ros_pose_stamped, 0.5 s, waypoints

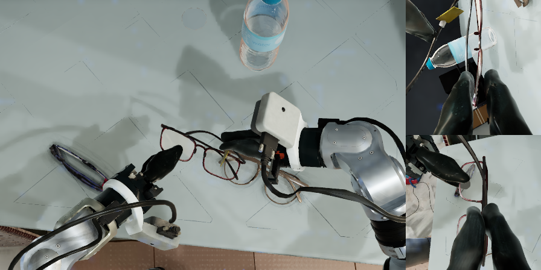R 350 -5 162, 26 87 -41, 93 -34 -13, 0. L 345 70 137, 62 -70 -35, 3 46 -89, 8. Camera 158 48 847, 29 -3 -96, -9 -100 0
right_pose: {position: {x: 0.3496, y: -0.0047, z: 0.1616}, orientation: {x: -0.708, y: -0.453, z: -0.409, w: 0.356}}
right_gripper: {position: 0.0000}
left_pose: {position: {x: 0.3448, y: 0.0703, z: 0.1368}, orientation: {x: -0.160, y: 0.804, z: -0.495, w: 0.287}}
left_gripper: {position: 0.0082}

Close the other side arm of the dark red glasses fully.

right_pose: {position: {x: 0.3500, y: -0.0004, z: 0.1552}, orientation: {x: -0.712, y: -0.454, z: -0.406, w: 0.350}}
left_pose: {position: {x: 0.3435, y: 0.0667, z: 0.1367}, orientation: {x: -0.155, y: 0.808, z: -0.491, w: 0.287}}
left_gripper: {position: 0.0000}
